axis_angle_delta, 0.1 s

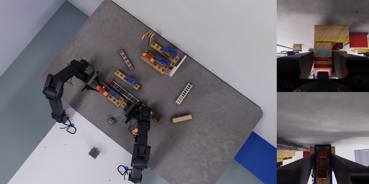R 317 17 25, 0 86 -51, -100 0 1, 31. L 303 232 55, -1 -87 -50, 100 -1 0, 31. Camera 296 -116 1526, 10 9 -99, 61 -79 -1

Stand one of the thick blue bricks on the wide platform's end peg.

right position: 0.0 0.2 0.0; rotation: -0.28 0.36 -0.89 0.4; gripper: 0.0
left position: -0.1 -0.1 -0.2; rotation: 0.67 0.26 -0.70 0.8; gripper: 0.0
